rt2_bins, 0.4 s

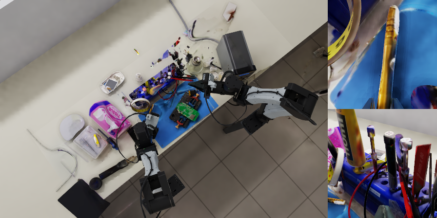R 318 -93 170, 72 69 -12, 69 -72 -1, 0. L 328 157 19, 56 -41 -72, -76 -60 -25, 13. Camera 141 195 1373, 13 -10 -99, -61 -79 0

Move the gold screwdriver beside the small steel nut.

0 128 128 128 128 128 128 255 122 127 135 128 129 127 234
